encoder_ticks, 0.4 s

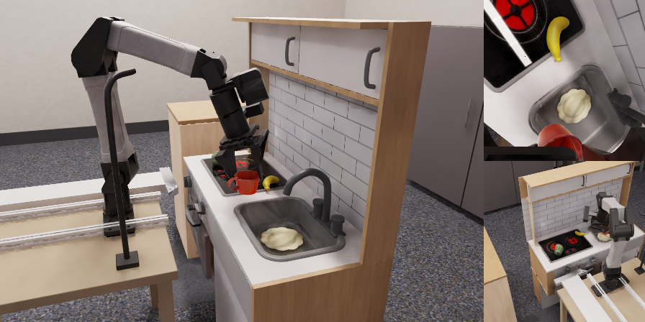R joints -21 84 65 -51 -3 -76, 285 -146 147, 34 -8 -94, 77 -55 33, 56. Camera 27 -908 491, 29 89 -36, 95 -31 0
1809,3000,2793,1463,2015,1181,56

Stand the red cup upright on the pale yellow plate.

1722,3131,2861,1506,1923,922,52
